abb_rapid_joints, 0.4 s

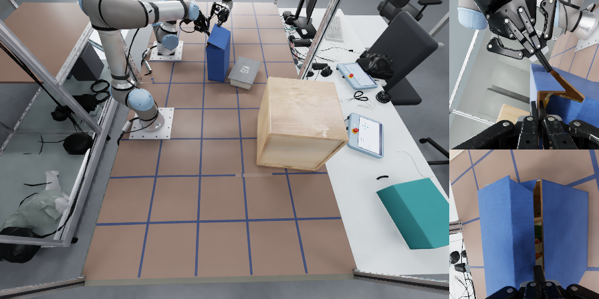R joints 146 -76 94 -121 -123 157, 362 137 279, 56 -13 -82, -79 20 -57, 0. L joints -62 -110 -100 -149 42 -111, 426 219 286, -25 -97 0, -34 8 -94, 4. Camera 421 -1124 993, 3 49 -87, 100 -3 2
T_ROB_R: MoveAbsJ [146.1,-76.2,94.1,-121.4,-123.4,156.6], vmax, fine, tool0;
T_ROB_R: g_MoveTo 0.0;
T_ROB_L: MoveAbsJ [-62.1,-110.4,-100.2,-149.3,42.3,-111.1], vmax, fine, tool0;
T_ROB_L: g_MoveTo 4.0;

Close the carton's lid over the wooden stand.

T_ROB_R: MoveAbsJ [146.0,-75.8,94.7,-122.3,-123.4,156.5], vmax, fine, tool0;
T_ROB_L: MoveAbsJ [-61.9,-110.4,-100.9,-148.5,42.5,-108.4], vmax, fine, tool0;
T_ROB_L: g_MoveTo 0.0;
